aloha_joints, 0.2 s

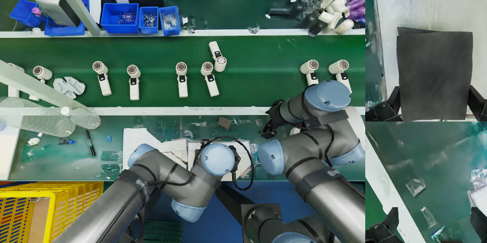R joints -74 -88 -132 -49 90 130, 410 -298 87, 0 0 -100, -91 42 0, 87. L joints -122 -94 -133 -42 90 57, 264 -44 49, 0 0 -100, -100 0 0, 79. Camera 263 38 739, 23 1 -97, 0 -100 -1
[-2.137, -1.649, -2.328, -0.731, 1.571, 0.992, 0.90, -1.295, -1.544, -2.305, -0.860, 1.569, 2.269, 1.00]

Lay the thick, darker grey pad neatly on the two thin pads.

[-2.137, -1.664, -2.334, -0.712, 1.570, 0.991, 0.43, -1.295, -1.544, -2.305, -0.860, 1.569, 2.269, 1.00]
